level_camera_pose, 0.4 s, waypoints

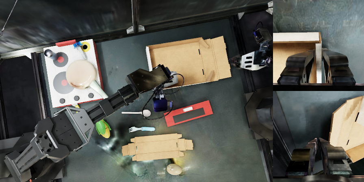R 386 744 177, -42 87 25, -91 -40 -13, 0. L 68 749 92, -1 100 -1, -99 -1 -15, 8. Camera 767, 0 100 7, 100 0 0
R596686294458587525409460487000 L517687273499600499401499485008

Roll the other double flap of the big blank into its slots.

R581684292457587525410460484000 L517687273499600499401499485000
